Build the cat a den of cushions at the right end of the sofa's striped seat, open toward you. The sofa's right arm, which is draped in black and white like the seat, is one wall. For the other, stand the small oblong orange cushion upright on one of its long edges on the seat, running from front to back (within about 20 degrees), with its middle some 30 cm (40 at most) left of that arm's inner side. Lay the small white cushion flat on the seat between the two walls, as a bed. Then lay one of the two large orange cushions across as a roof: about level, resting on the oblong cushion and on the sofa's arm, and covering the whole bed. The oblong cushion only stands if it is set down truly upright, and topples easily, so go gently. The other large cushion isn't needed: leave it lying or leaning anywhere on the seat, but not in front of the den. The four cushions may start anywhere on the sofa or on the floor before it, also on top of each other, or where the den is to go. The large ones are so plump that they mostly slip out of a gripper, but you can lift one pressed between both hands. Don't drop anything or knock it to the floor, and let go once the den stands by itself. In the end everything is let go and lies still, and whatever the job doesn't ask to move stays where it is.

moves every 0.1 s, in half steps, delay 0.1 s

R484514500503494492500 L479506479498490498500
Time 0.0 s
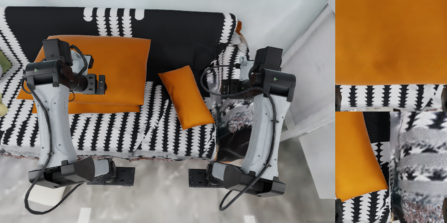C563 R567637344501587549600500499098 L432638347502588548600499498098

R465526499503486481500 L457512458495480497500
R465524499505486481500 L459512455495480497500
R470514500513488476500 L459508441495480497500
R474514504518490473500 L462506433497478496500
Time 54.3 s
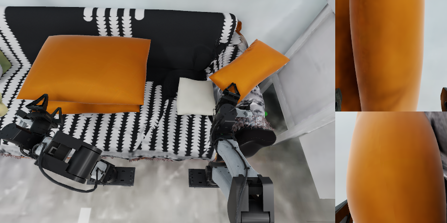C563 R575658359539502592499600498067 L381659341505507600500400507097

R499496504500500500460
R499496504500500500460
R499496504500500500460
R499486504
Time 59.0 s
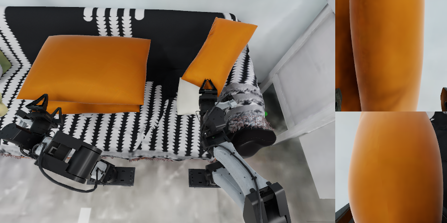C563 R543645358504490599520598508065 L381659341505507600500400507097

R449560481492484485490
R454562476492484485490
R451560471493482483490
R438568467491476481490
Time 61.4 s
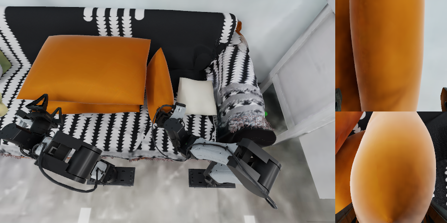C563 R498679348469531590586550512061 L381659341505507600500400507097

R533556491493518422490
R545560491490518435490
R549564491490520435490
R551566488490520431490
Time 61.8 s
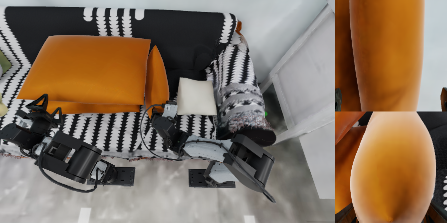C563 R495677348476533591593534513061 L381659341505507600500400507097

R549566489490520429490
R553566486488520429490
R560568485487518439490
R567568486486518447490
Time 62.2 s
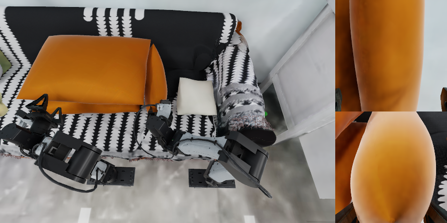C563 R492677349482534592597519512061 L381659341505507600500400507097

R568568484487518453490
R560564485488514459460
R557560486489512463460
R555558486489512465460
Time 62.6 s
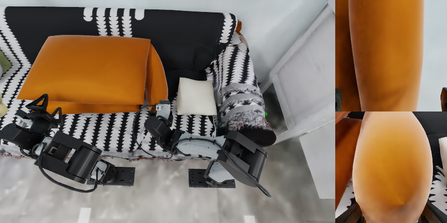C563 R494678349486536592599514509053 L381659341505507600500400507097

R552556484487512468460
R544552483488508471460
R532542485489504479475
R521532489492502487489
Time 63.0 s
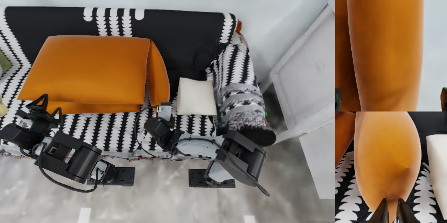C563 R499683347495539592600502504000 L381659341505507600500400507097

R509518493495500495500
R501508496
R499506496
R498506498
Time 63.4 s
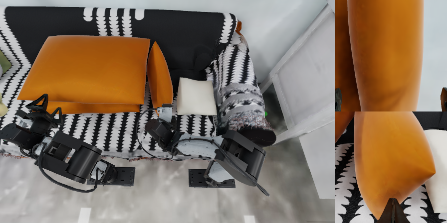C563 R501684347497540591600499503000 L381659341505507600500400507097

R498504498
R498504498
R498504498
R498502498
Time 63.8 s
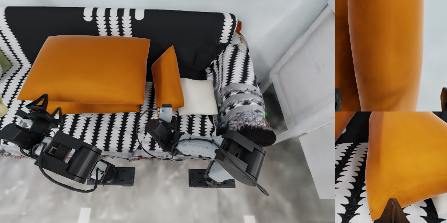C563 R501685347497541591600499503000 L381659341505507600500400507097

R496502499
R496500499
R496500499
hold
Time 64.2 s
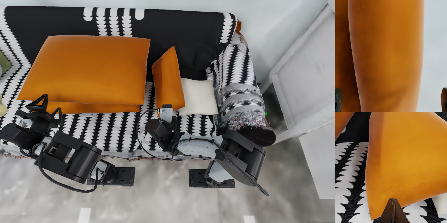C563 R501685347497541591600500503000 L381659341505507600500400507097

R506498497500500512540
R516496496502500524540
R528492496504502538540
R527472502508502553540
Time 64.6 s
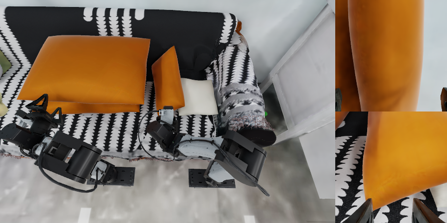C563 R504690344495544590600502505048 L381659341505507600500400507097

R524456513512504565540
R520452515514504569530
R518454514514502571514
R516454514516500568505
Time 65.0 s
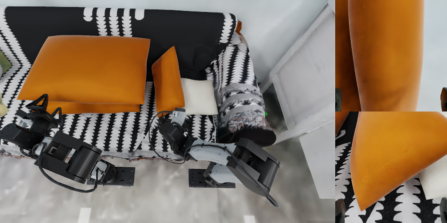C563 R511689344488542590596526501097 L381659341505507600500400507097

R506452513516500554500
R500448512517498550500
R500446512517498548500
R508450511517500544500
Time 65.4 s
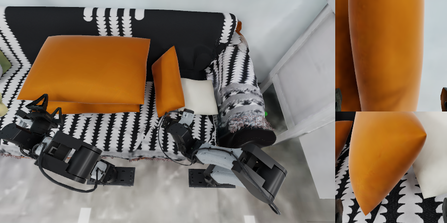C563 R515689344482537591589545500098 L381659341505507600500400507097

R505450509516500540500
R501452508515498536500
R503452510515498536500
R507452509517500536500
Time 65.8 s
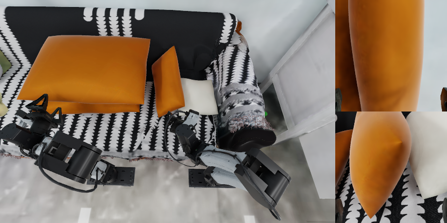C563 R517689344478534591583555499098 L381659341505507600500400507097

R505452509517500534500
R499452508516498528500
R495452509515498522500
R493452509517498518500
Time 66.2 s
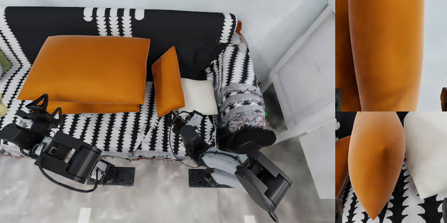C563 R518688344476531592579562500098 L381659341505507600500400507097

R495456509514500514500
R495458509514500514500
R497460508514500512500
R497464508512500510500
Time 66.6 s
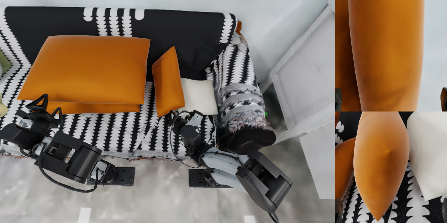C563 R518686344475528592577564501098 L381659341505507600500400507097

R497474507509500507500
R497484505507500505500
R498492502
hold
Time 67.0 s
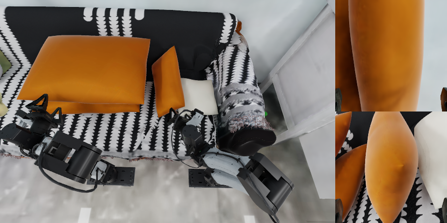C563 R518682345474523594574568504098 L381659341505507600500400507097

R500506500
R500508500
R500508498
R502508498
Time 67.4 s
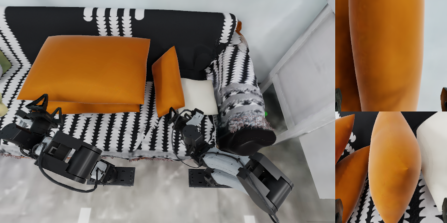C563 R518682345474522594573568504098 L381659341505507600500400507097

R502506498
R502506498
R502506500
R500506500
R500504500
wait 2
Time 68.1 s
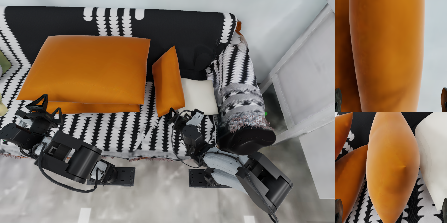C563 R518683345474523594574567504098 L381659341505507600500400507097

hold
R496504515
R492508529
R486506544
R478490556505498505500
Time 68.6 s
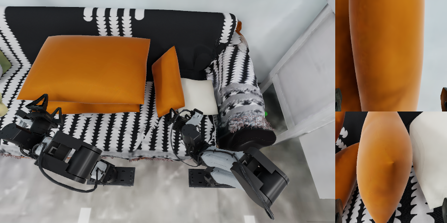C563 R519690347477530592578563499098 L381659341505507600500400507097

R469464563514496512500
R467456562516496514500
R469460551514496514500
R474460542514496512500
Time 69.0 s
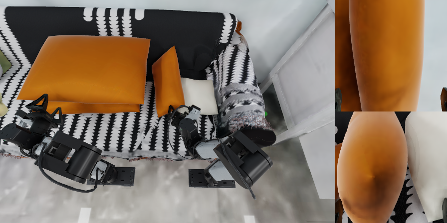C563 R517691354476530592577564499098 L381659341505507600500400507097

R477462538514496512500
R479464535512498510500
R481468535511498508500
R481470535511498508500
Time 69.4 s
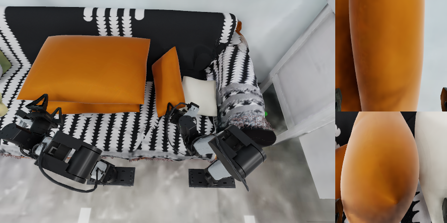C563 R515690357475528593576565501098 L381659341505507600500400507097

R483474535509498507500
R485474533509498507500
R486472526509500507500
R487472522509500507500
